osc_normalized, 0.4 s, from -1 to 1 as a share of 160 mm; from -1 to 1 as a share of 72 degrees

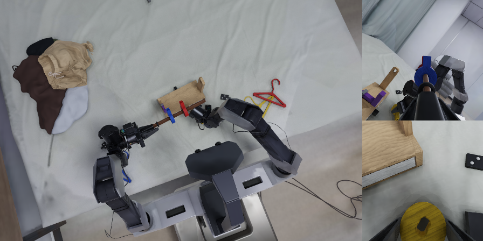R 333 -118 26, 29 -12 -95, -34 -94 2, 52. L 324 143 299, 8 -99 -8, -76 -11 64, 20. Camera 173 82 1302, 14 -5 -99, -34 -94 0

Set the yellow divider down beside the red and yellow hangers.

[-0.129, -0.653, 0.005, 0.000, 0.036, -0.081, 0.76, 0.000, 0.000, 0.000, 0.000, 0.000, 0.000, 1.00]
